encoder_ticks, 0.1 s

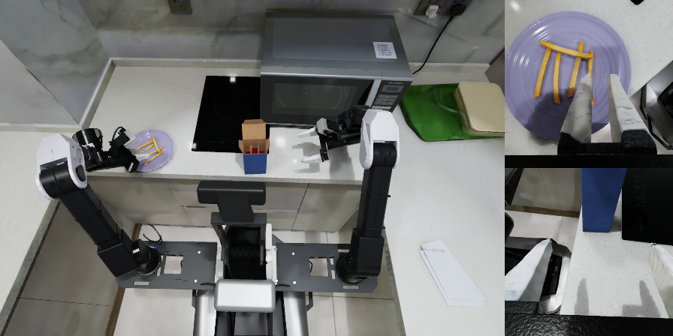R joints -1 137 -94 60 69 -102, 369 -173 128, -6 94 -35, 100 6 0, 97. L joints 26 117 -50 0 -44 61, 350 389 87, 58 -46 -67, -69 -72 -10, 17. Camera -147 -36 888, 49 3 -87, 4 -100 -2
2036,3603,977,2729,2836,883,97,2339,3375,1482,2047,1550,2741,17

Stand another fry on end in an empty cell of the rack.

2036,3603,977,2729,2836,883,98,2354,3389,1482,2041,1542,2736,18
